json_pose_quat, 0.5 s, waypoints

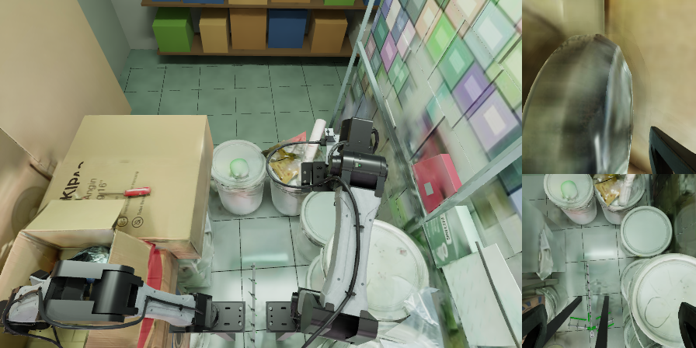R 272 -173 445, 47 0 -88, 0 -100 0, 98. L 123 485 205, 78 1 -63, 63 3 78, 62. Camera -94 1 1041, 54 -2 -84, -1 -100 2
{"right": {"position": [0.272, -0.173, 0.445], "rotation": [0.002, -0.970, -0.001, -0.244], "gripper": 0.098}, "left": {"position": [0.123, 0.485, 0.205], "rotation": [0.304, 0.627, 0.649, 0.304], "gripper": 0.062}}

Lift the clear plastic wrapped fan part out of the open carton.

{"right": {"position": [0.273, -0.173, 0.445]}, "left": {"position": [0.129, 0.481, 0.209], "rotation": [0.310, 0.625, 0.648, 0.304], "gripper": 0.027}}
